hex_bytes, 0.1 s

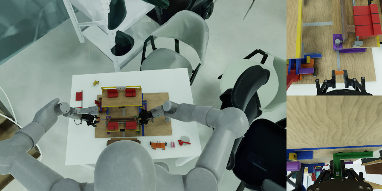R -36 1238 382, -70 71 -4, 5 0 -100, 15. L -283 1220 374, 57 82 4, 5 2 -100, 17. Camera 1278, 0 92 40, 100 1 0

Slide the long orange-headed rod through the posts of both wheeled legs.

800800800800800800FFF81F800817800800800FFF
